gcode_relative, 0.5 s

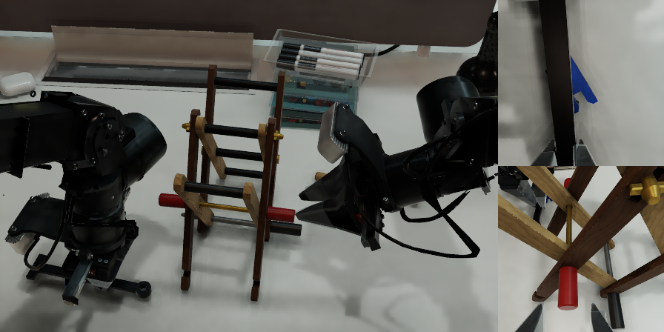R 440 -80 120, 5 87 -49, 99 -10 -7, 31. L 385 163 22, 2 13 -99, 99 -12 0, 12. Camera -28 -56 625, 72 7 -69, 10 -100 0

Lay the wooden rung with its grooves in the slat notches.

T1 G91 G1 X0.0 Y0.0 Z0.0 A0.0 B0.0 C0.0 S31.8
T2 G91 G1 X1.2 Y0.6 Z27.4 A0.0 B0.0 C0.0 S0.0
